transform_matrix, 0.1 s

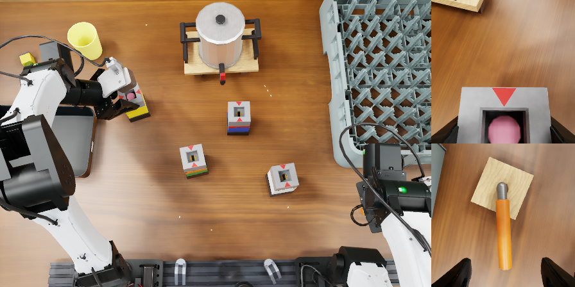R 138 -330 103, 6 -41 -91, -98 -18 1, 55. L 416 234 82, 23 -67 -71, -94 -33 0, 52. Camera 33 24 898, 30 0 -95, -1 -100 -1
right matrix: 0.172 -0.983 0.065 0.138 -0.895 -0.183 -0.406 -0.330 0.411 0.012 -0.912 0.103; gripper: 0.055
left matrix: 0.235 -0.943 0.235 0.416 -0.669 -0.332 -0.665 0.234 0.705 -0.001 -0.709 0.082; gripper: 0.052

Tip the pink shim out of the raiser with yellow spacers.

right matrix: 0.172 -0.983 0.064 0.138 -0.895 -0.183 -0.406 -0.330 0.411 0.012 -0.912 0.103
left matrix: 0.218 -0.940 0.261 0.418 -0.686 -0.338 -0.644 0.242 0.694 -0.039 -0.719 0.122; gripper: 0.042
